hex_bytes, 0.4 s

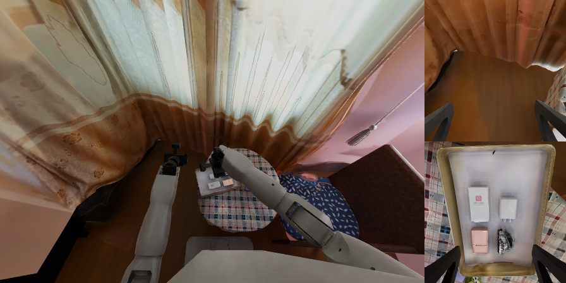R 24 780 353, -11 99 -3, -26 0 97, 79. L -218 731 442, -6 63 77, 99 14 -4, 89. Base. Camera 953, 0 80 60, 100 0 0

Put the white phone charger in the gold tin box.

7C079A7FA8277E78021D780080080080080080001B800800800
